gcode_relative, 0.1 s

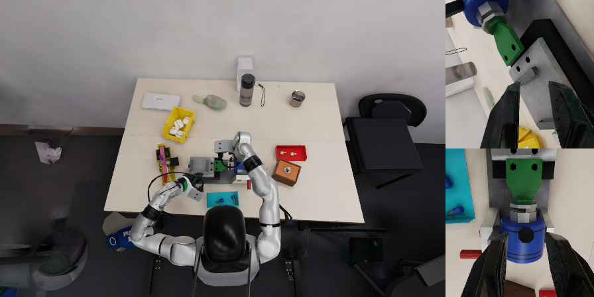R 361 -39 181, 1 23 -97, 100 -4 0, 31. L 298 101 116, 46 -59 -67, -44 51 -74, 24. Camera 2 0 1058, 41 0 -91, -4 -100 -2

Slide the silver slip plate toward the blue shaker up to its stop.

T1 G91 G1 X0.0 Y0.0 Z0.0 A0.0 B0.0 C0.0 S32.4
T2 G91 G1 X4.1 Y14.4 Z0.2 A0.7 B1.0 C2.7 S17.0
